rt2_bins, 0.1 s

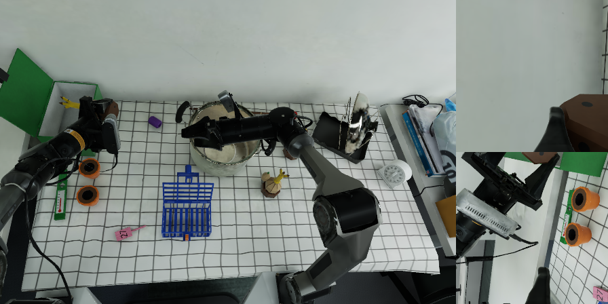R 358 -37 235, 8 91 -40, 17 -41 -90, 75. L 450 173 206, 82 -40 -42, -46 -1 -89, 58. Camera -1 12 864, 44 -19 -88, -10 -98 16

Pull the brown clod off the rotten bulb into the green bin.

0 124 135 125 129 131 132 66 125 125 126 131 126 121 210
